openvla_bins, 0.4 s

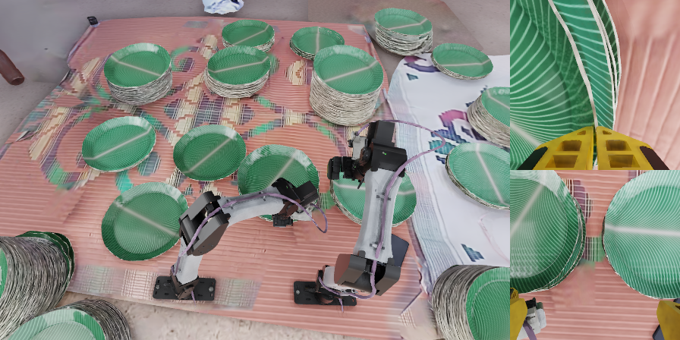R 287 9 824, 0 13 99, 100 6 -1, 94. L 90 158 975, -1 29 96, 0 96 -29, 2. Camera 982, 0 -57 -82

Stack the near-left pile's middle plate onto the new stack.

128 128 128 128 128 128 255 128 128 128 128 128 128 0
